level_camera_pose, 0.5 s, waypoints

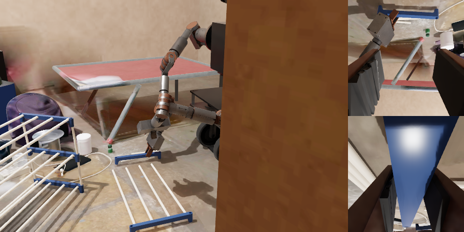R -161 909 1813, -45 88 -16, 34 0 -94, 21. L -123 636 1526, -26 58 77, -94 3 -34, 40. Camera 958, 0 34 94, 100 0 0
R460727703455588484534500406021 L469659631474558577406503466040

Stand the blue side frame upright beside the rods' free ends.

R460728703455588484534499406000 L469659631474559577406503466040
